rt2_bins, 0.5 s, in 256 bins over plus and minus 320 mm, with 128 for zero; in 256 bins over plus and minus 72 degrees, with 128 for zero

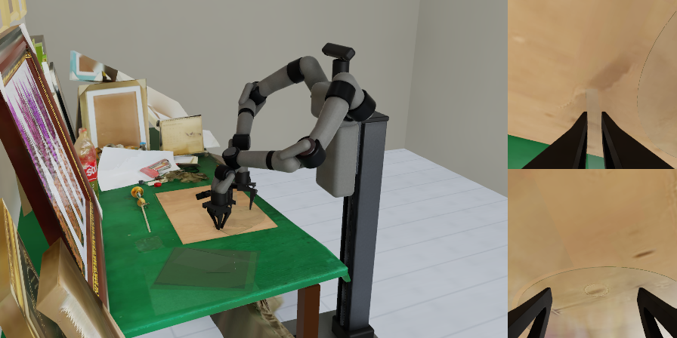R 351 -53 20, 13 22 -97, -89 46 -1, 70. L 474 82 20, 1 0 -100, -92 -39 0, 12. Camera 901 1644 821, -31 -89 -34, -94 33 0

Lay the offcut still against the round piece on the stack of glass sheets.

0 134 131 136 130 124 127 51 128 141 138 130 129 87 255
